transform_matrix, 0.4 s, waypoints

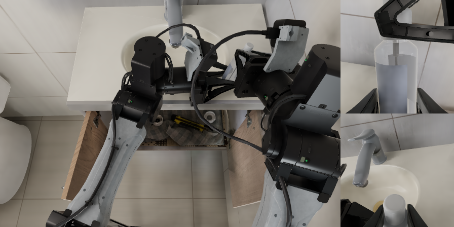R 370 -135 601, 88 31 -35, 24 -94 -23, 21. L 361 -118 535, 18 -98 -6, -97 -19 13, 38. Camera 66 -14 981, 41 3 -91, 8 -100 0
right matrix: 0.399 0.243 0.884 0.370 -0.124 -0.941 0.314 -0.135 0.908 -0.235 -0.346 0.601; gripper: 0.021
left matrix: 0.138 -0.974 0.180 0.361 -0.031 -0.185 -0.982 -0.118 0.990 0.130 -0.055 0.535; gripper: 0.038

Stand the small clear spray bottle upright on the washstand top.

right matrix: 0.397 0.243 0.885 0.371 -0.121 -0.942 0.313 -0.135 0.910 -0.232 -0.344 0.601; gripper: 0.009
left matrix: 0.146 -0.971 0.187 0.361 -0.029 -0.193 -0.981 -0.120 0.989 0.138 -0.056 0.536; gripper: 0.020
